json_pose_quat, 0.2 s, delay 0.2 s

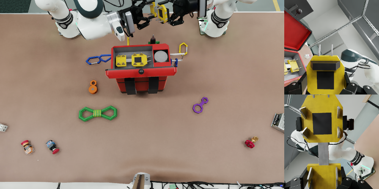R 217 68 427, -40 92 -2, 47 19 -86, 62. L 294 95 475, 39 -92 1, -47 -19 86, 71. Camera 863 31 1039, -33 -2 -94, -1 100 -2
{"right": {"position": [0.217, 0.068, 0.427], "rotation": [0.700, -0.636, -0.322, -0.041], "gripper": 0.062}, "left": {"position": [0.294, 0.095, 0.475], "rotation": [0.633, 0.703, -0.046, 0.321], "gripper": 0.071}}

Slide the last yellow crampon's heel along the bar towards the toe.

{"right": {"position": [0.232, 0.077, 0.437], "gripper": 0.023}, "left": {"position": [0.293, 0.095, 0.474], "rotation": [0.633, 0.704, -0.045, 0.318], "gripper": 0.030}}
